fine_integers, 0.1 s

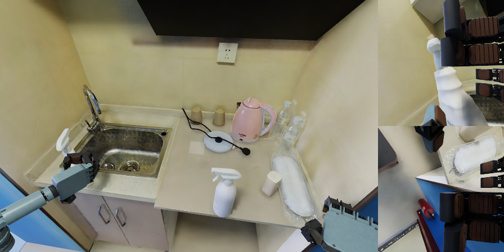R 265 -376 143, 7 -10 -99, -49 86 -12, 85, tips -76 -61 117, -97 -158 118, -74 -171 114, -14 -81 61, 5 -92 52. L 508 441 137, 68 73 9, 71 -68 18, 73, tips -74 68 112, -88 152 115, -64 164 113, -12 82 61, 8 92 53. Base. Camera 57 1 686, 78 0 -63, 0 -100 0
26490,-37614,14328,-7991,29899,-1732,8506,-7553,-6102,11673,-9749,-15836,11775,-7418,-17138,11418,-1405,-8128,6128,550,-9174,5235,50775,44068,13748,-16285,-8916,-19236,7271,-7418,6786,11192,-8785,15156,11543,-6445,16408,11311,-1204,8215,6053,837,9156,5275,0,0,0

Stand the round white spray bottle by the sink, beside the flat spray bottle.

26491,-37612,14329,-8010,29877,-1725,8616,-7515,-6104,11665,-9722,-15786,11784,-7417,-17136,11419,-1405,-8142,6160,551,-9184,5263,50080,43698,14166,-16292,-8889,-19240,7961,-7418,6786,11192,-8862,15323,11534,-6517,16578,11294,-1206,8238,6104,837,9156,5271,-2,1,2
